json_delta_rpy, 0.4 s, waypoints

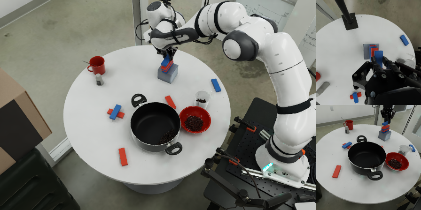R 675 -244 175, -15 -16 -98, -99 -5 16, 30. Camera 170 679 1243, 30 -48 -82, -85 -53 1

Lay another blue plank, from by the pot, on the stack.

{"arm": {"position": {"x": 5.0, "y": 2.1, "z": -4.4}, "rotation": {"roll": 0.5, "pitch": -0.2, "yaw": 0.6}, "grip": 0.00}}
